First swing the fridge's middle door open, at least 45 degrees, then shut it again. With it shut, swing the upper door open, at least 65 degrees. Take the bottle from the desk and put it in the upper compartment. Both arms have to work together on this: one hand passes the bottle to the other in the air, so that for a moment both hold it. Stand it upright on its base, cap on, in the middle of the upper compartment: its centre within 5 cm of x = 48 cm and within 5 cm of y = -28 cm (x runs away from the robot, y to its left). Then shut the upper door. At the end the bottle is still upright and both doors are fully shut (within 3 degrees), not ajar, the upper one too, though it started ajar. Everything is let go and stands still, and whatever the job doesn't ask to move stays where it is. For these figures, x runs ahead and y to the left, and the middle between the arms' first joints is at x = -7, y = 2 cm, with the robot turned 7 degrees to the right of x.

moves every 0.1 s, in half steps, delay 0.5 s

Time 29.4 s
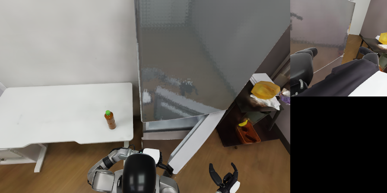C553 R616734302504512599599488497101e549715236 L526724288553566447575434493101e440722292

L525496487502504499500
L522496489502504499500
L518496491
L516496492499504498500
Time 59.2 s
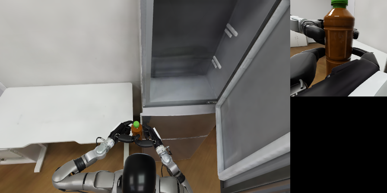C553 R492712342402494521521507598059e556728270 L492694342599493511490502599082e413686279

R525414515515492505490e531472544 L435518493
R523422514513494506490e531472540 L440506497505500504500e500450465
R528420518510496505490 L444494496509504504500e502462476
R533414524510500508490 L441498496507504503500
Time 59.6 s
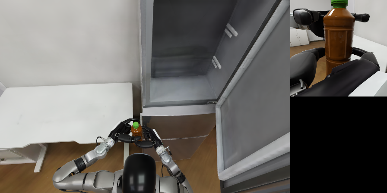C553 R493713342402495521521510597059e558727271 L491694342599492511489501599094e413686277

R541406529510502505490 L431506498
R543404528511504507490 L443506499504498502500
R546404530510506505490 L453510500
R550402533510510505490 L458516500502496503500
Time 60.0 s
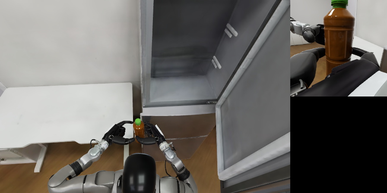C553 R496705344402495517516509598059e562722276 L482697340599493510490502599094e413681271

R542418526509508506490 L468516498
R543420525509510506490 L469518500499494503500
R548414529509512506490 L469520500499492503500
R558402537511514507490 L465524500497490502500
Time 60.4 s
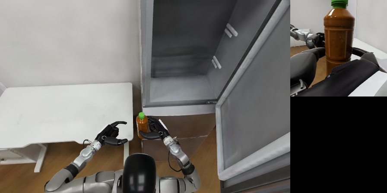C553 R502694348401495516516508598059e565717282 L472698340599492512488501599094e414680267

R548414529512512509490 L473526498495494503500
R549418534511514507490 L476524498495494503500
R551416537510516505490 L477522500497492502500
R557406545512520504490 L474524499497490502500
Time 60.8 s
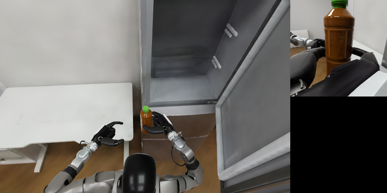C553 R507686352402496520520509598058e568710287 L467699340599491514486498599094e414681265

R550422535511518507490 L480522498497492502500
R549430538511520507490 L479524501495490503500
R552428543510524505490 L479526501495488503500
R562416552512528504490 L477528500497488502500
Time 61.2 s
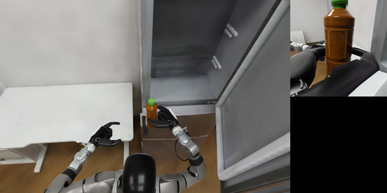C553 R514676358403496526526508596058e569704291 L463701340598491519481498598094e414682263

R554426540512524504490 L483524499497492502500
R557438547512528504490 L479528501496486500500
R556444555512530504490 L476530503496482500500
R563438565514534503490 L473532502496478500500
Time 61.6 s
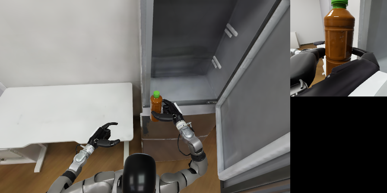C553 R520670364406496534534509594058e569698294 L460702340597491524476498597094e414684262

R552440548514528503490 L485528498495486503500
R553444549514528503490 L487530501496482500500
R551442553516528504490 L486534504497476499500
R556442562516532504490 L484540505496472498500
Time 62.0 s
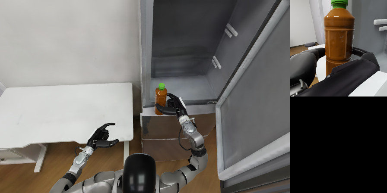C553 R526665373411497546546509588058e568693298 L457705341594489532467498595094e415686260

R560440564518536503490 L490542503496470500500
R562440563519536500490 L494544506496470500500
R554440554519530500490 L500542504494474501500
R558442554519532500490 L504538500492482502500
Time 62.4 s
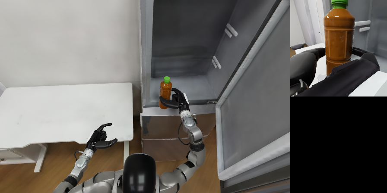C553 R533665383419498559558510581058e565690303 L453707343589487544455498589094e416690257

R559440555519534500490 L508532498493490504500
R553440549520532498490 L509524495495494503500
R557444547520534498490 L509520495495498503500
R560448548520538495490 L509518492493502504500
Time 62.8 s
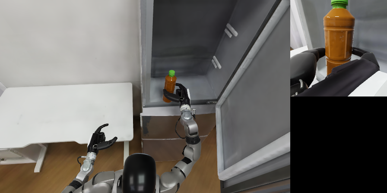C553 R541665395431499572572510569058e560688308 L451711345578484561438498579094e419696255

R551446542520534495490 L509516492495504503500
R542450526519526493490 L509514492495504503500
R532456514519520493490 L508514493495504503500
R518466506516514492490 L508514493495504503500
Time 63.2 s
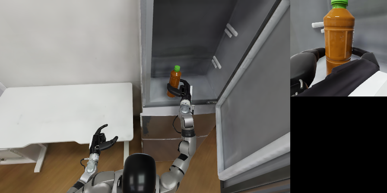C553 R550667406445499583583510555058e554685313 L450714345574484566433499574094e420699254

R508474502515510493490 L508514493495504503500
R503486498512508493490 L506514494495502503500
R501496497508506493490 L506514494495502503500
R498494497506504494490 L506514494495502503500
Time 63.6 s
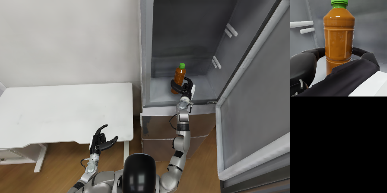C553 R557669413459497591590509542058e548683316 L451714345574484566433499574094e420699254

R499494498 L508514493495504503500
R500494500500500496540 L508514493495504503500
R500494500498500497540 L506512494495502503500
R500494500498500497530 L506512494
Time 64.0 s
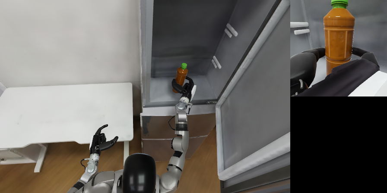C553 R558669413463492592592506538058e548685316 L451714345574484566433499575094e420699254

R496484498501500495509 L506512494
R495480499503500493506 L506510494
R495480499504500495505 L506512494
R495478499504500495505 L506510494
